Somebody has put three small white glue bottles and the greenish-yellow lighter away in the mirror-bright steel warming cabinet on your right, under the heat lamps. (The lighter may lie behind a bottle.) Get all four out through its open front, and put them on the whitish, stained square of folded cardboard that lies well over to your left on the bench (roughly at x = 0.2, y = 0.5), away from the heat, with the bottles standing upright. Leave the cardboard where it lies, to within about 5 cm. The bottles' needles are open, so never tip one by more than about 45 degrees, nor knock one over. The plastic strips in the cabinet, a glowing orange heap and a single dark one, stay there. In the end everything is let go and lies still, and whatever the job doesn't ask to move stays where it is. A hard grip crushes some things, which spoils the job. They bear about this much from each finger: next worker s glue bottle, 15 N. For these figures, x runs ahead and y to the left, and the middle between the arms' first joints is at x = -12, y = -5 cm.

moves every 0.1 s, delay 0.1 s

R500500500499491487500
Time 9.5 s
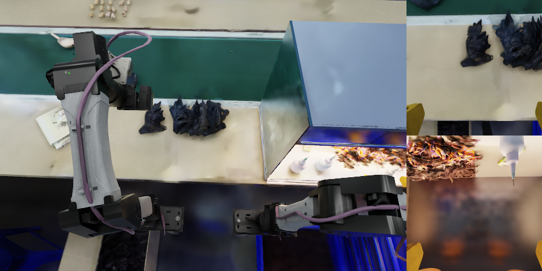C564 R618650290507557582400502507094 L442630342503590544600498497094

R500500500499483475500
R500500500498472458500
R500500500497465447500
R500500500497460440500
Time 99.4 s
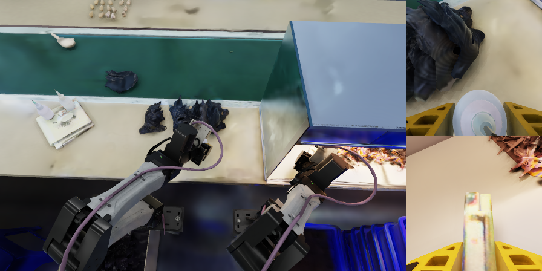C564 R589686320537561570585508448025 L494682333545568558581497441040

R504496501
R503496501
R503496502
R502496502
R501497501
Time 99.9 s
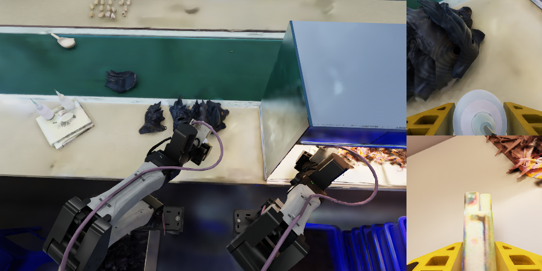C564 R590685320538560570585507448025 L494682333545568558581497441040

R500499501
hold
hold
hold
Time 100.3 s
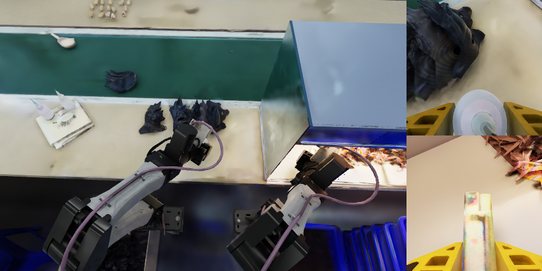C564 R590685320539560570585507448025 L494682333545568558581497441040

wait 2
R498498495500501500500 L493500501500498500500
R495495490500502500500 L486499502499497500500
R490491480500505501500 L475498502499493500500
R485491471499508504500 L468498502499492501500
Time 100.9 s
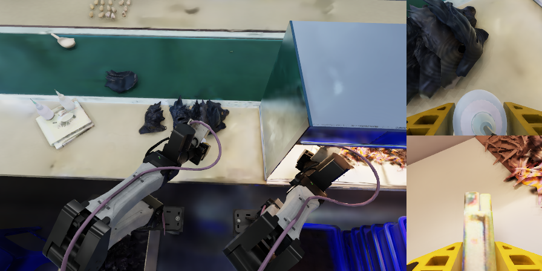C564 R590681320541556572585506447025 L491682334544567560582497443040

R481494466497510507500 L464500501498491501500
R477497464496510509500 L463502500497491502500
R474498464494510510500 L463504499496491502500
R473497463494510510500 L464504497496492502500
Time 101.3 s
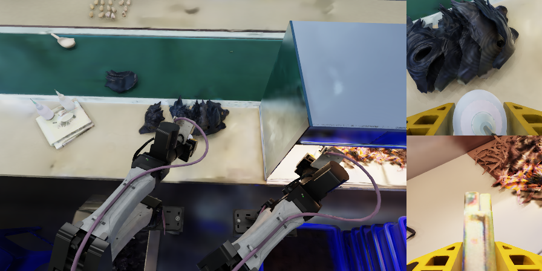C564 R586672312550550571580505440025 L479680336535567566589497455040

R470498464493509511500 L464503497497492501500
R469499464493509511500 L465503497497492501500
R466498466493507510500 L466503498497492501500
R465498468493506510500 L466502498497492501500
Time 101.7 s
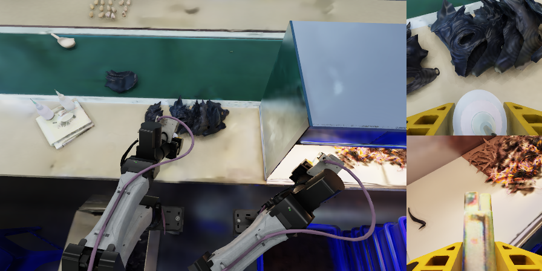C564 R578664302555551566574507433025 L464680337524568569595498469040

R464495470492503509500 L467501498497492500500
R464493470492500509500 L467498499499492500500
R467491468492500507500 L469496501499493500500
R477500475493501506500 L481494502500497500500
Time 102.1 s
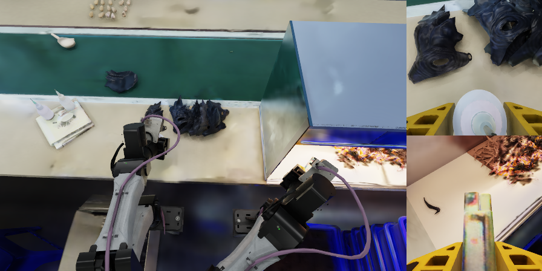C564 R569657296553553566575508434025 L453681336515570569598498481040

R476499476494496506500 L481493504501497500500
R474497477494491506500 L477490506502496500500
R477494480496491504500 L478489506502496500500
R481492476497492503500 L475488508502495501500
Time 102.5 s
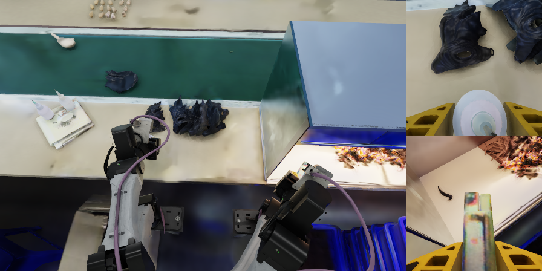C564 R560651291545555571581509442025 L445681336509571570599498490040

R480494475496489503500 L473487509502494501500
R475494477497481503500 L467487509502492501500
R476495480497479503500 L463486510503491501500
R479503485496479503500 L463486511504492501500
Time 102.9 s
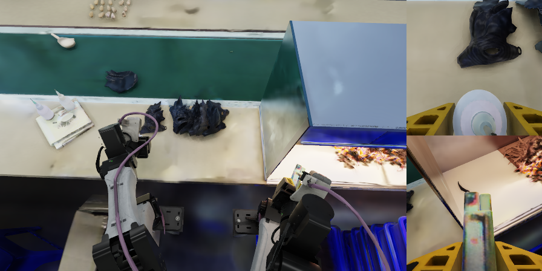C564 R553644286532553579589511457025 L436682336501573568600498500040

R479507489495479503500 L462486513504492502500
R480509494495478503500 L461485515505492502500
R479510497496477503500 L459484516505492503500
R478512503495475502500 L458484517506492503500
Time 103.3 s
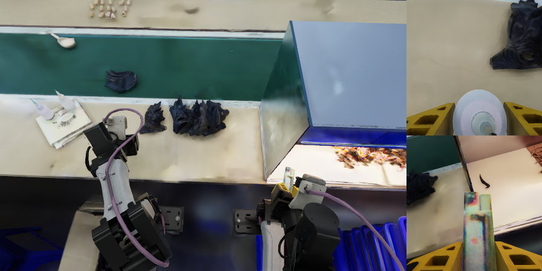C564 R548644284513554584597512477025 L424682337493574567599498513040

R478514507495475502500 L458484517506492503500
R478521515493475501500 L459484518506491503500
R478524522492474500500 L458485518506491503500
R480524527492479499500 L456485518505490503500
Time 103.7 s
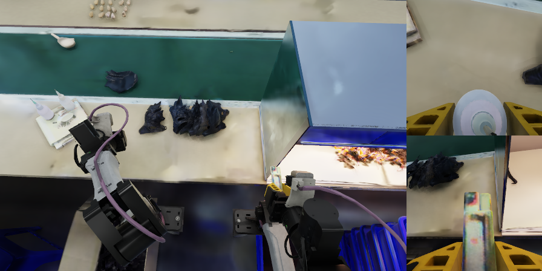C564 R542647286490557582599514503025 L413681340486573567597498523040

R483523530492484499500 L453486516505489503500
R486525534493495498500 L450486516505487503500
R486526537494502498500 L447487516504486504500
R491526538495510497500 L448488515504486503500
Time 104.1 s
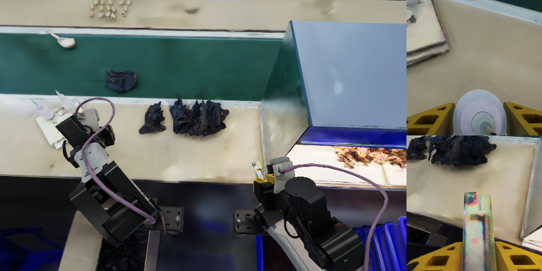C564 R535655293471564571595515526025 L401680343478572566594498533040

R488524536496512497500 L448488515504486504500
R485524533497512497500 L448489513504486503500
R485526533498517497500 L448490513504486503500
R490527534500525496500 L447491513504485503500
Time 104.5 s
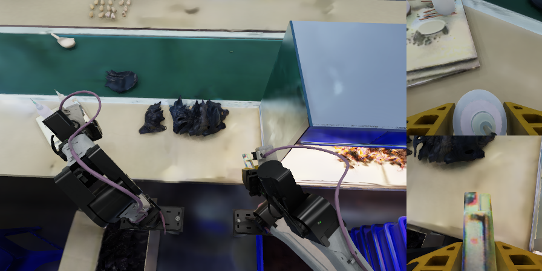C564 R529663303477570567597513520025 L388680347470571563590498544040

R492527534502529496500 L447491513503485503500
R491527532503530496500 L448492512503485503500
R493528531505532496500 L447492511503485503500
R494528529507533496500 L448493510503485503500
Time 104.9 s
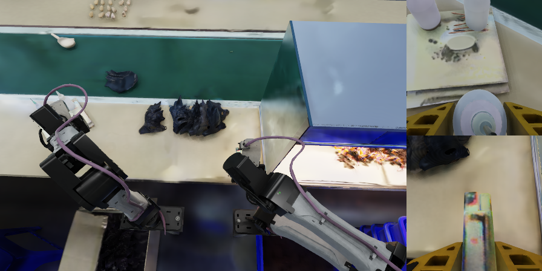C564 R524672312497574567600506497025 L374680351461570560583499555040

R494529526509532496500 L447496510503485503500
R495529524510532496500 L448497510503485503500
R495528523511531497500 L448499509503484503500
R494522523512529498500 L450500508503485503500
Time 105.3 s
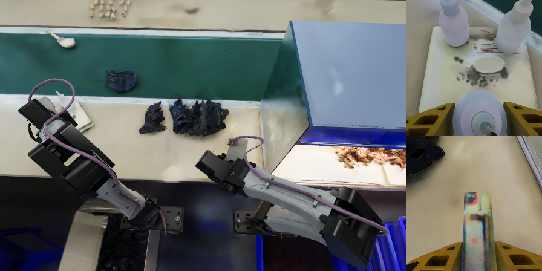C564 R520685319523573564595497468025 L361680354453569555576499565040

R496511517511521499500 L461499506503488503500
R499511512510517498500 L467502505503489503500
R503511508508514496500 L471504504502491503500
R505514506505512493500 L471506505502491503500
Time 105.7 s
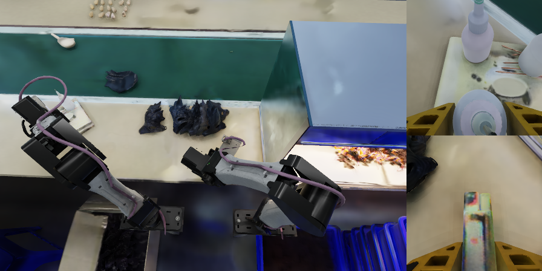C564 R516692325535569563585503448025 L352682357448568551569498572040

R507513504504510492500 L473505504502492503500
R508509502504507493500 L478505502502494503500
R510507500503504493500 L482503502503495503500
R511507499502502492500 L484504502503496503500
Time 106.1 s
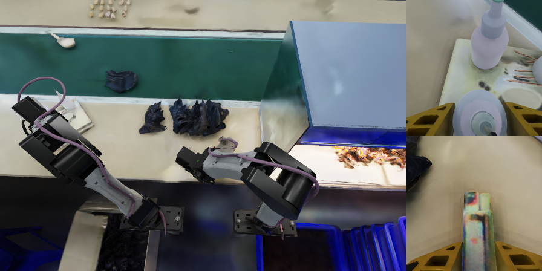C564 R514697328541568561580505440025 L348685357446568549566499575040

R512507498501501491500 L486505502502496503500
R513509497500501490500 L487507502502497502500
R513509496500501490500 L488509501501497502500
R514506496500500490500 L489508501501497502500
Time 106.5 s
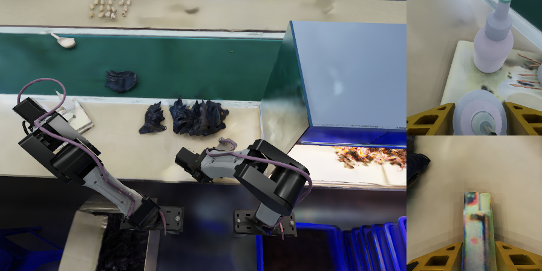C564 R514699328542567561579507439025 L347687358445567549565498576040

R514503496500500491500 L490506500501497502500
R514501496500499490500 L491504500501497501500
R515501495499499490500 L491503499501497501500
R516501494499500489500 L492504499500497501500
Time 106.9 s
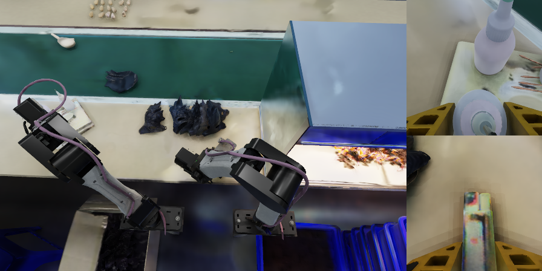C564 R513700329542567562578508438025 L346687358444567549565498576040

R517501494498500489500 L492504499
R516501493498499489500 L493503499
R513500494498499492500 L494501500
R509500495498499494500 L495501500
